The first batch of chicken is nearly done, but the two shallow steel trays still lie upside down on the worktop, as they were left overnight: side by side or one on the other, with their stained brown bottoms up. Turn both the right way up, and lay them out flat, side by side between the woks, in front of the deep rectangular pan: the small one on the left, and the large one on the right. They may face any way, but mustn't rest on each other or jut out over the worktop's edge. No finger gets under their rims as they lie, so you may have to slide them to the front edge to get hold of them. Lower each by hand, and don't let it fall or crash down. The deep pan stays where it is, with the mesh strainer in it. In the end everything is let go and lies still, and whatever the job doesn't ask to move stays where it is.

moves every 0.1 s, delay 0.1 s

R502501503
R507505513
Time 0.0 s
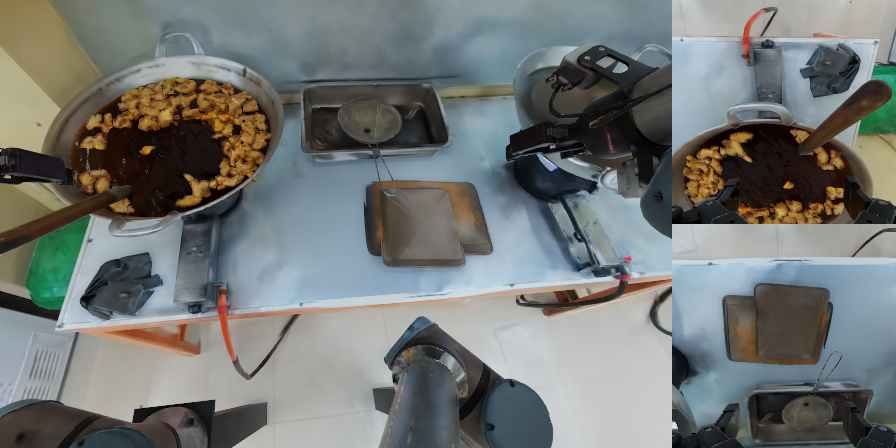C562 R587589328495589545400498492087 L404589310495589546400499490087

R515511529
R523520548499501500500
R530531568
R534545587498501500500
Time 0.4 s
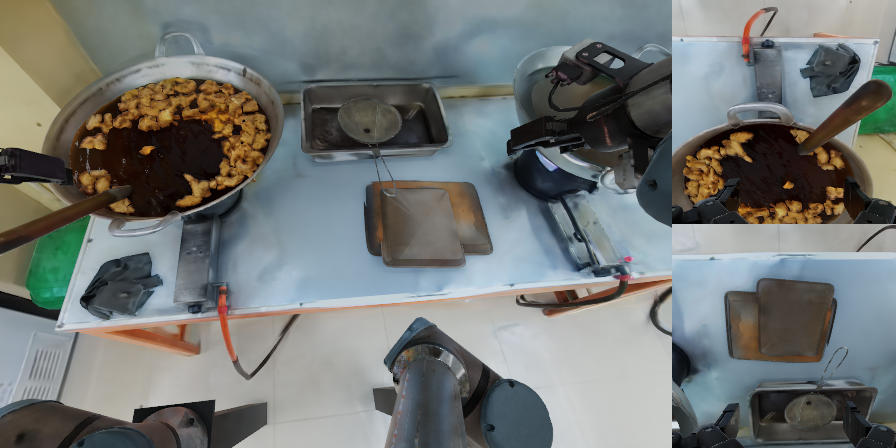C562 R590592334495589545400498492087 L404589310495589546400499490087

R533561603497501499500
R524552584
R519567592
R511583599498501499500
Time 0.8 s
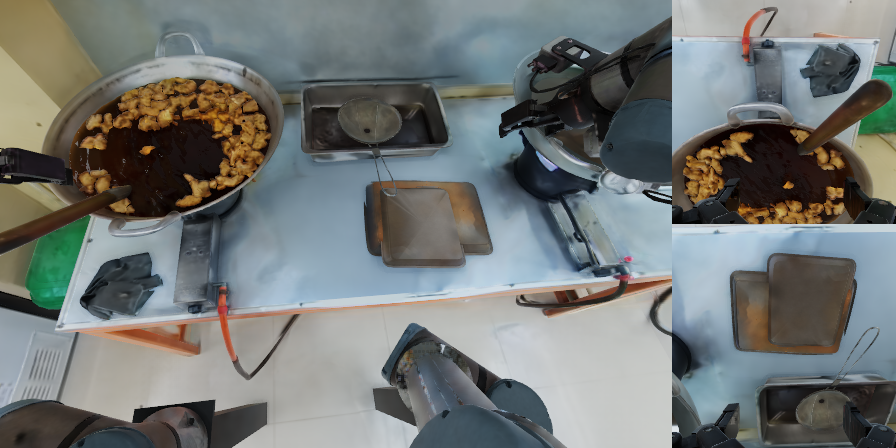C562 R598603355495590543400498493087 L404589310495589546400499490087

R506569579
R499587587
R489604590499502499500
R489586572
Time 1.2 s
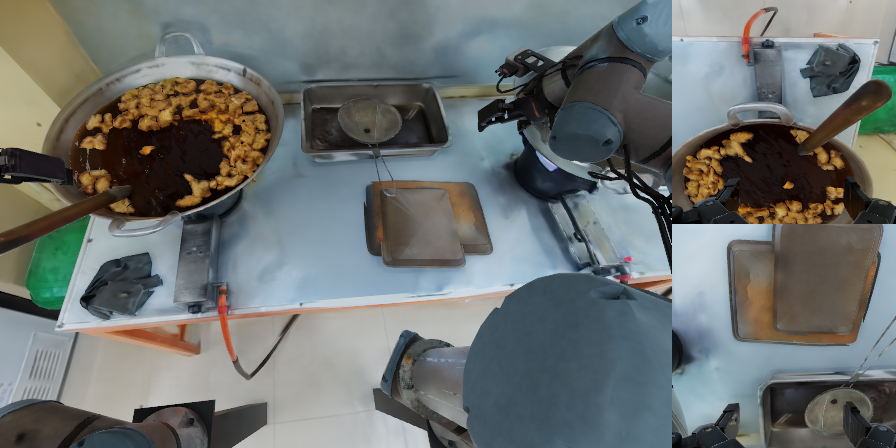C562 R600622377496591542400499494087 L404589310495589546400499490087

R479604574
R470616571500502499500
R474594554
R466605551
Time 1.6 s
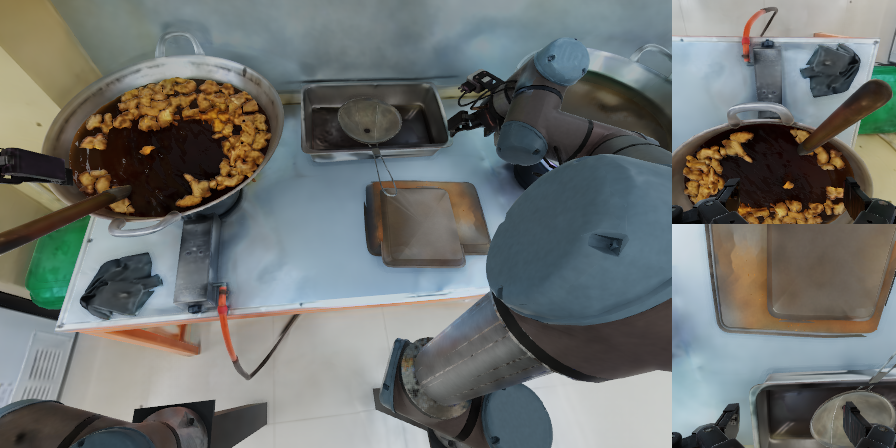C562 R596646395497591542400499496087 L404589310495589546400499490087

R461610544
R456615539500502500500
R465591528
R466584521
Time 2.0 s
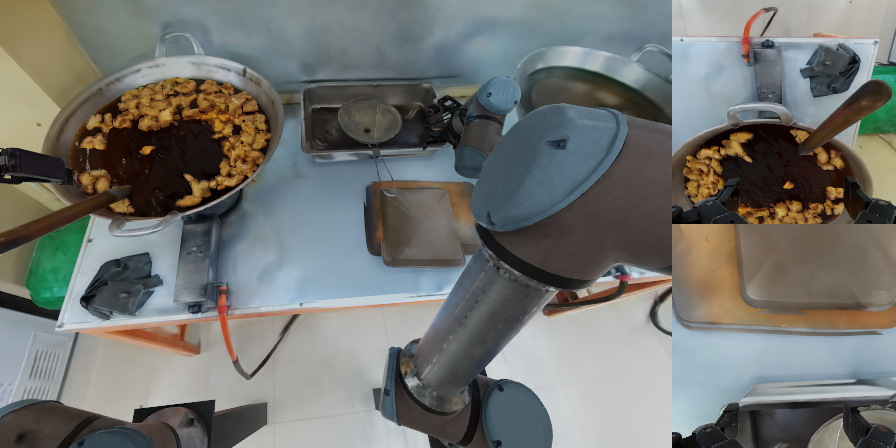C562 R587672406498591542400500497087 L404589310495589546400499490087

R470570514
R476556510
R483539506
R489524504
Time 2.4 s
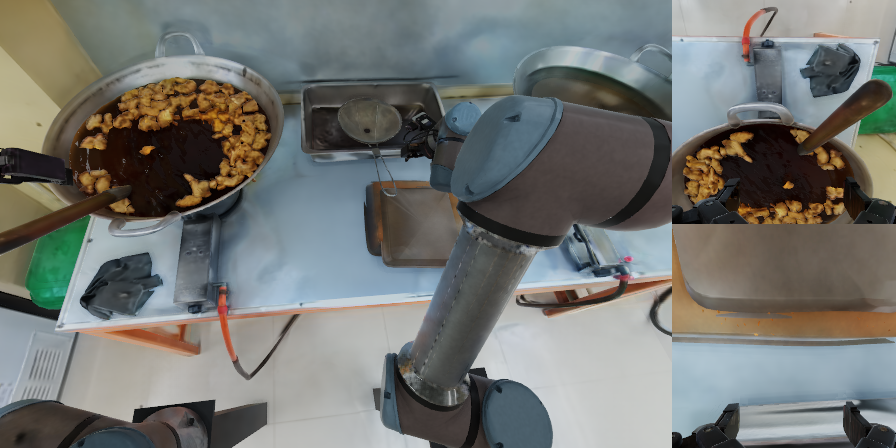C562 R580689410499591542400499498087 L404589310495589546400499490087

R494512502
R497506501
R498503501
hold
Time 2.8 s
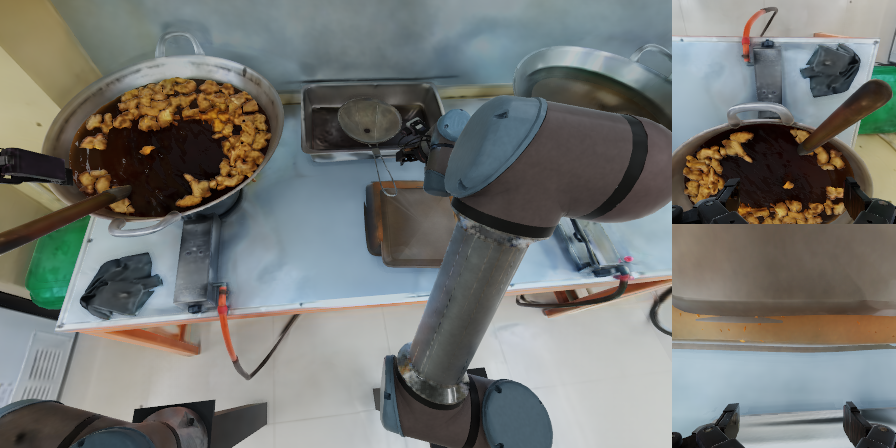C562 R578694411499591542400499498087 L404589310495589546400499490087

hold
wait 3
R501505500
R501511500
R501517500
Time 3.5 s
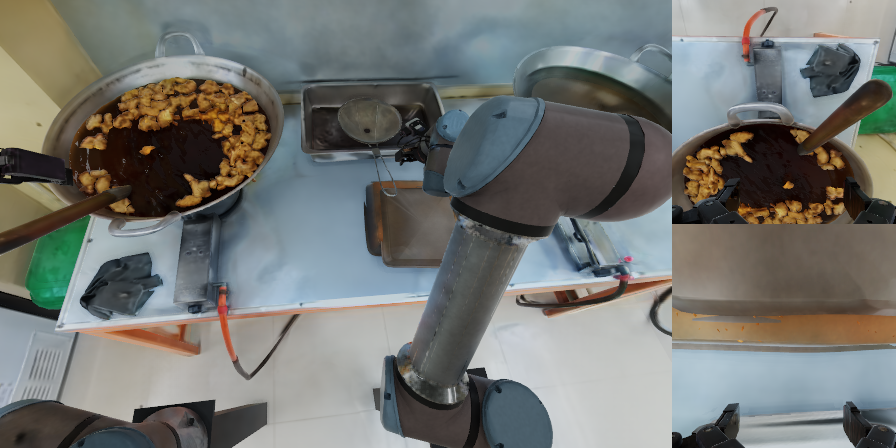C562 R578694411499591542400499498087 L404589310495589546400499490087

R501519500
R500521500
R500522499
R500523499
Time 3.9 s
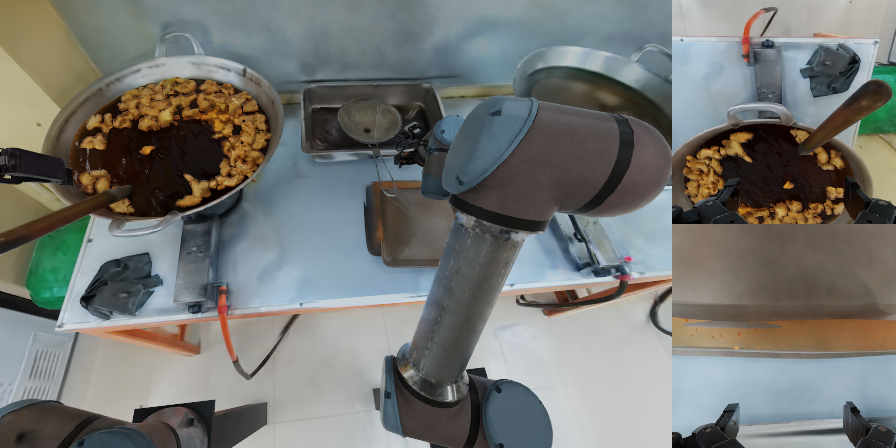C562 R578699411499591542400500498087 L404589310495589546400499490087

R500522499
R501523498
R501523498
R501524497
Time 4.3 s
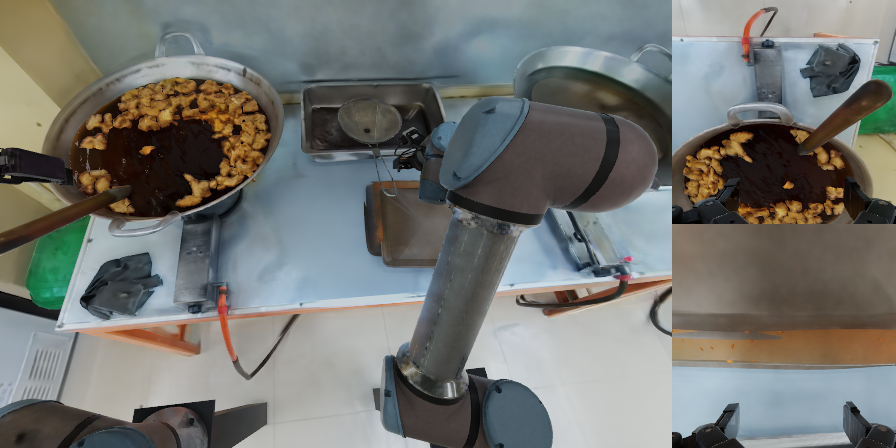C562 R578704411499591542400500498087 L404589310495589546400499490087

R500522497
R500517491500499499500
R500512486
R500508481500498500500
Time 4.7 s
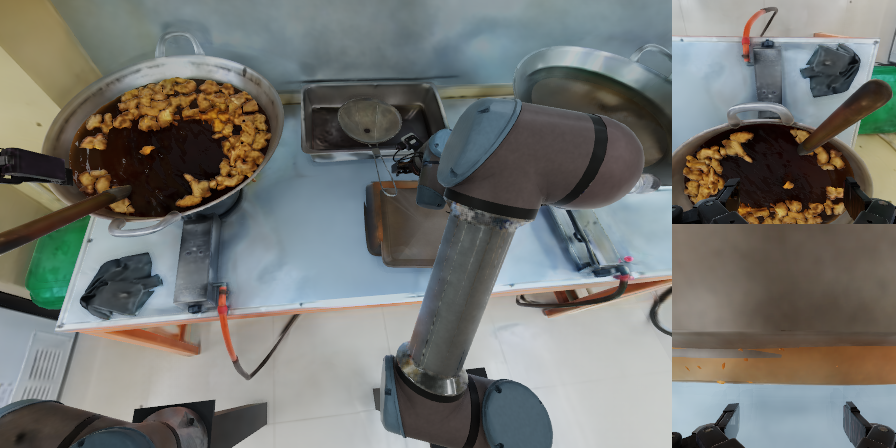C562 R578709410499591542400500498087 L404589310495589546400499490087

R500505480
R500502478500497500500
R499499478501497500500
R499499477501497500500
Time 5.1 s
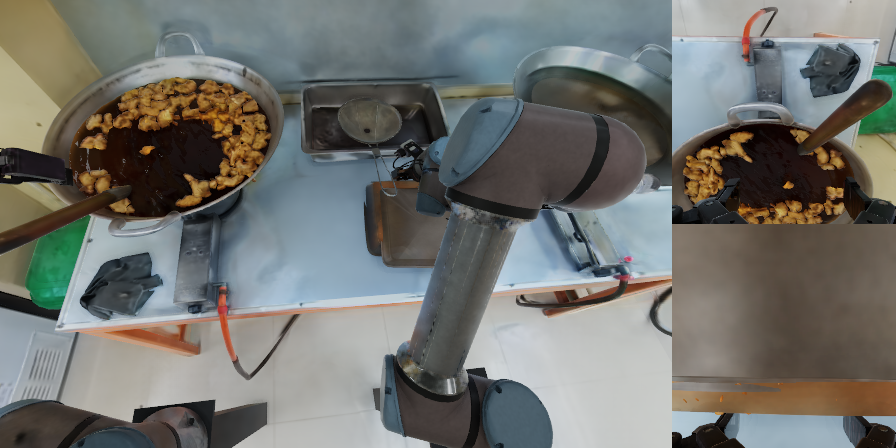C562 R578711406498591542400500496087 L404589310495589546400499490087

R499499478500497500500
R499499477500497500500
R499499477500497500500
R499499476500497500500
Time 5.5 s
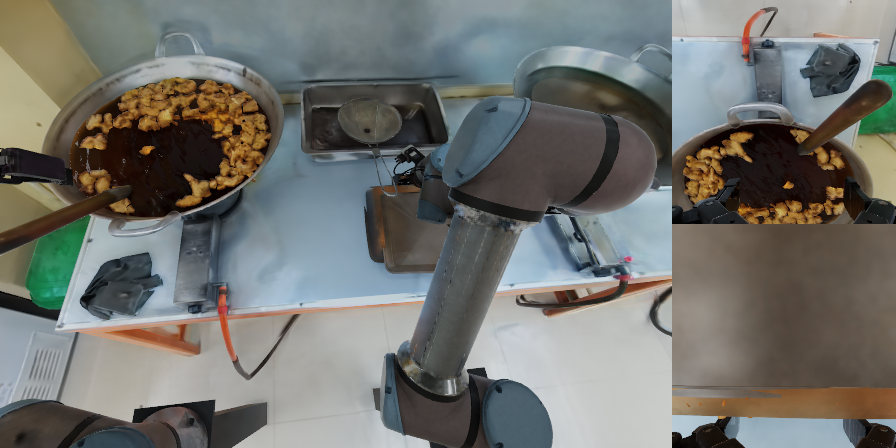C562 R577711401497591542400500494087 L404589310495589546400499490087

R500499477500497500500
R500499477500497500500
R500499476500497500500
R500499476500496500500
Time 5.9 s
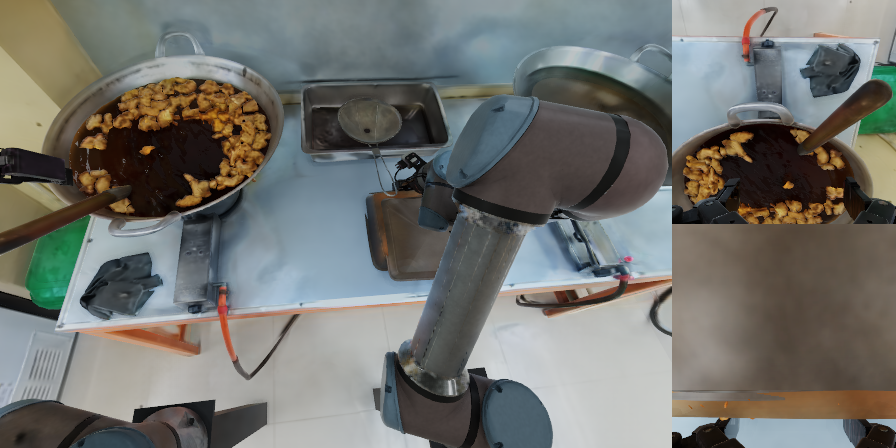C562 R577711395496591542400500491087 L404589310495589546400499490087

R500499477500496500500
R500499477500496500500
R500499476500496500500
R500499476500496500500
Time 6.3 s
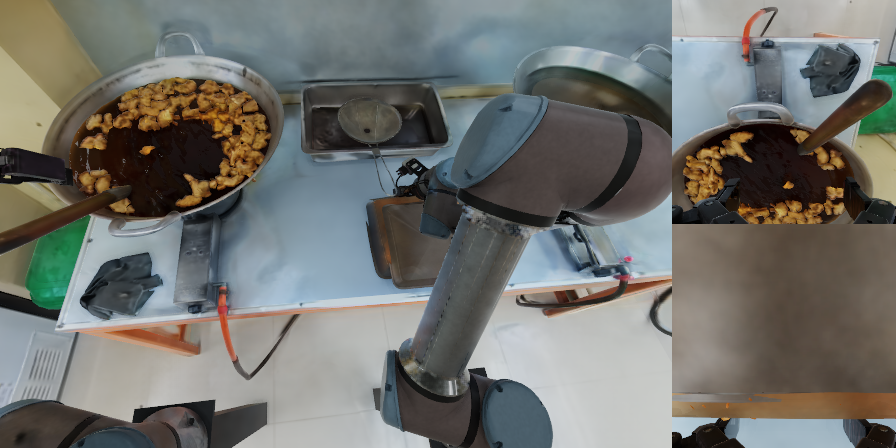C562 R577711390495591542401500488087 L404589310495589546400499490087

R500499477500496500500
R501499477500496500500
R501499477500496500500
R501499476500496500500
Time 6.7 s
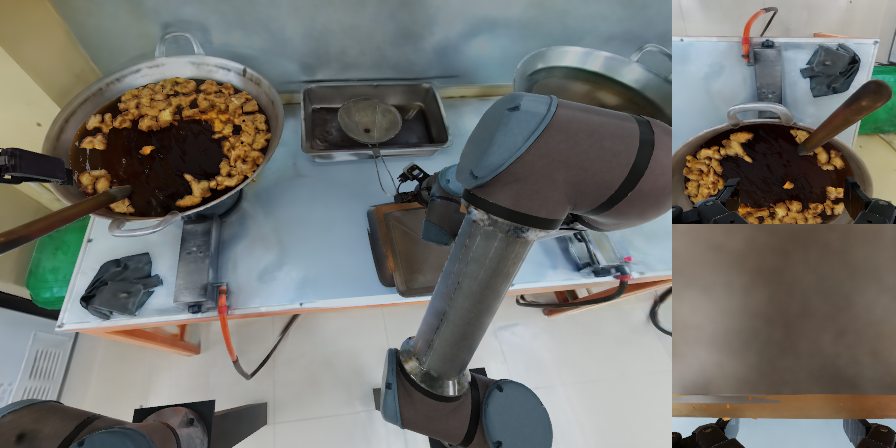C562 R577711384494591542401500485087 L404589310495589546400499490087

R501499477500496500500
R501499477500496500500
R501499476500496500500
R502499476500496500500
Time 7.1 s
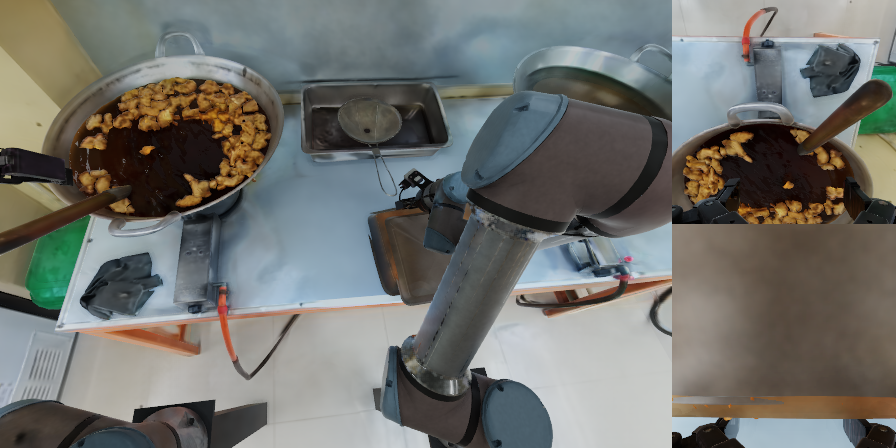C562 R577711379492591541402500482087 L404589310495589546400499490087

R502499477500496500500
R502499477500496500500
R502499477500496500500
R502499476500496500500
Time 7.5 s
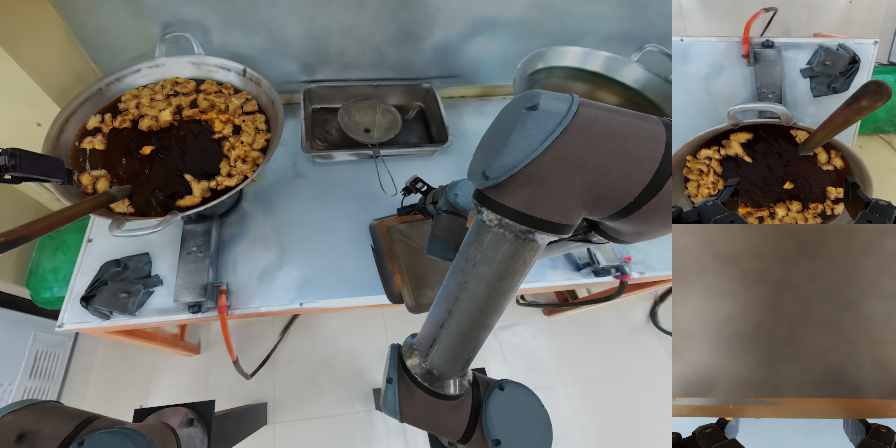C562 R578710374491591541402500478087 L404589310495589546400499490087

R502499477500496500500
R503499477500496500500
R503499477500496500500
R503499476500496500500
